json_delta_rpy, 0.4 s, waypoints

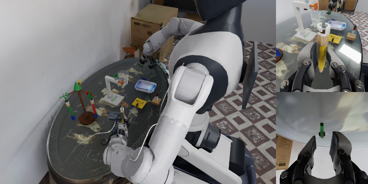R 541 -500 45, 37 -16 -92, 41 91 1, 27. L 313 204 200, 42 -91 -4, -91 -42 4, 15. Camera -47 700 958, 34 -64 -69, -89 -47 0

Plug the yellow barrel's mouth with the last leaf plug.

{"right": {"position": {"x": 0.5, "y": -1.9, "z": -22.8}, "rotation": {"roll": 0.1, "pitch": 0.0, "yaw": -0.4}}, "left": {"position": {"x": 0.0, "y": 0.0, "z": -0.1}, "grip": 0.00}}
